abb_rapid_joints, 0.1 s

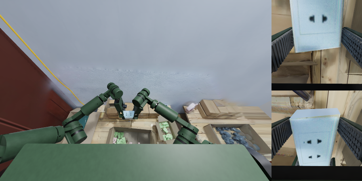R joints 140 -119 41 47 27 -87 -36, 477 15 110, 5 22 -97, -100 -2 -5, 68. L joints -120 -105 137 -71 -23 99 37, 476 105 106, -11 -16 -98, -99 0 11, 68. Torso joints 100. Base. Camera 114 -1 850, 66 0 -75, 0 -100 0
T_ROB_R: MoveAbsJ [139.7,-119.2,41.1,47.1,27.0,-86.8,-35.8], vmax, fine, tool0;
T_ROB_R: g_MoveTo 68.4;
T_ROB_L: MoveAbsJ [-120.3,-105.3,136.7,-71.4,-23.2,99.4,37.2], vmax, fine, tool0;
T_ROB_L: g_MoveTo 67.8;
Set_torso [99.7];
Set_base [0.0,0.0,0.0];

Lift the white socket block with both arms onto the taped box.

T_ROB_R: MoveAbsJ [145.1,-120.6,42.3,37.3,30.1,-82.3,-39.2], vmax, fine, tool0;
T_ROB_R: g_MoveTo 64.3;
T_ROB_L: MoveAbsJ [-125.5,-107.3,134.9,-60.8,-24.5,94.6,40.8], vmax, fine, tool0;
T_ROB_L: g_MoveTo 64.0;
Set_base [-0.1,0.0,0.0];
